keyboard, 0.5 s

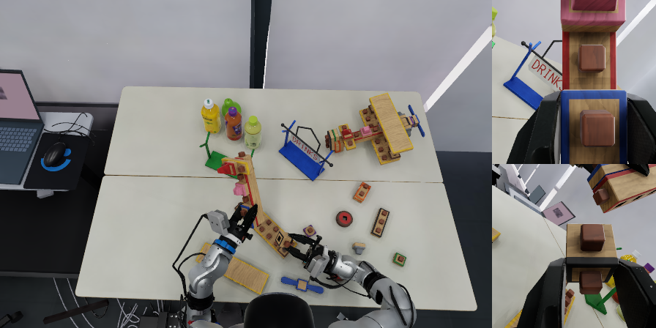R 106 907 208, -91 -12 40, 38 -63 68, 31. L -2 814 280, 51 -3 86, 67 -61 -42, 31. Camera 1048, -1 90 44, 100 2 0

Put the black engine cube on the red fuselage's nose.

R> a12 f3 s11 k11 e5 j12 x15 L> x15
